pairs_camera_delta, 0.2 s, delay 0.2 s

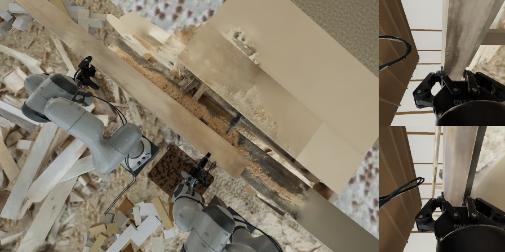R 121 180 1052, 58 -80 13, -1 16 99, 53. L -672 -450 1144, 33 -93 17, 0 18 98, 53. Camera 1094, 0 -14 -99

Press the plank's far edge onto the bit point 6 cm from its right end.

R: position x=-11 y=-8 z=-4 rotation rx=+0.7 ry=+0.2 rz=-1.0 grip=-40 | L: position x=-8 y=-8 z=-13 rotation rx=+2.0 ry=+0.4 rz=-0.6 grip=-41
